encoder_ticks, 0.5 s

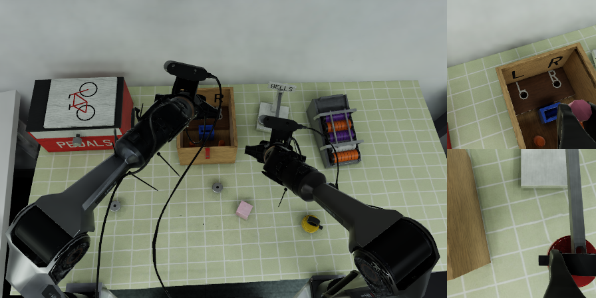R joints 31 93 -54 -39 37 72, 351 -184 116, 51 -13 -85, -24 -97 0, 30. L joints -41 107 -97 21 45 -31, 434 11 231, 63 -21 -75, -31 -95 0, 15. Camera -1 -7 909, 41 -6 -91, -5 -100 4
2398,3106,1438,1608,2467,2868,30,1578,3270,949,2281,2555,1693,15

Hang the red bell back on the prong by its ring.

2320,3186,1327,1671,2449,2733,19,1578,3270,949,2281,2555,1693,7
